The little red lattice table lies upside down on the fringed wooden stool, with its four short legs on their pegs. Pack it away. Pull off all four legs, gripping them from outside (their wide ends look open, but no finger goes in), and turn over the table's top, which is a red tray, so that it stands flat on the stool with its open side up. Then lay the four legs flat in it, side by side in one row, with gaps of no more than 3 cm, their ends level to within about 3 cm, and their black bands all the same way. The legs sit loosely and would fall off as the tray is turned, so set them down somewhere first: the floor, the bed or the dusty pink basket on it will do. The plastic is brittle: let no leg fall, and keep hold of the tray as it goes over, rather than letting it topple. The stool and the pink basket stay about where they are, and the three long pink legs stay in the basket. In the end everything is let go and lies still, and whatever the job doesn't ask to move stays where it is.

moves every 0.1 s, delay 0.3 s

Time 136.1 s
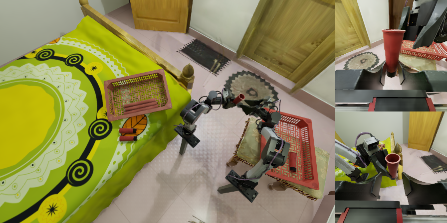C561 R629737400432484571569518570062 L623750407600490499499499400035

R488498516
R494500510
R499501506
R501501503
R501501501
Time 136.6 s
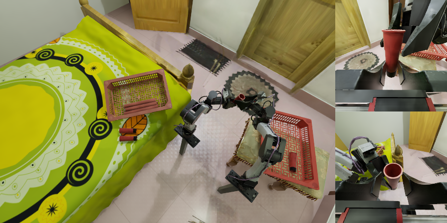C561 R621736408432483571569519570062 L623750407600490499499499400035

R501500500
hold
R501500500502501499460
R500500500502501499460
R500500500501500500460
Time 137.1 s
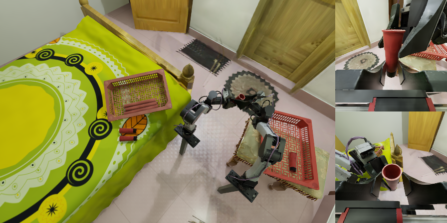C561 R621736409433484572570519569062 L623750407600490499499499400035

R500500500501500500462
R500500499501500500462
R500500499501500500462
L500500500499500500523
L500500500499500500523
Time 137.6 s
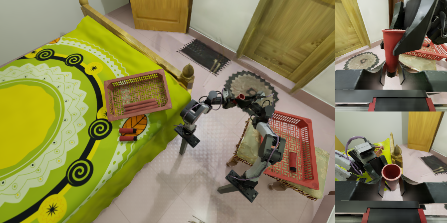C561 R621736409433484573570519569039 L623750407600490499499499400035

L500500500500500500521
hold
hold
hold
hold
R512505489499503500490 L483502501499499500500
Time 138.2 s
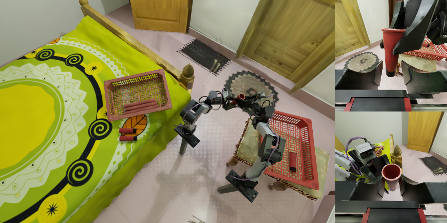C561 R621736409433483572570517569039 L623750407600490499499499400057

R525508478499506500490 L466504502499498500500
R540507470495512497490 L446504514495489501500
R555492467495519493490 L436500525491483501500
R558480468494522489490 L432499533486477502500
R556484471490522488490 L430505536480475503500
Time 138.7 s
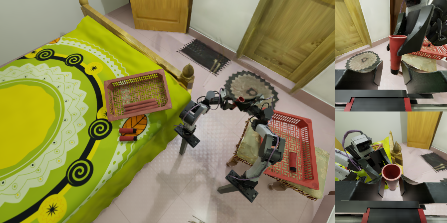C561 R624744406436487575572523565039 L617750409599490503503499400057

R555501472483523489490 L428512532474474504500
R557517470477524490490 L426515528471473503500
R558522465474524490490 L424512522471473502500
R558517460474524489490 L422508517473472500500
R559509453473523488490 L421511509473472499500
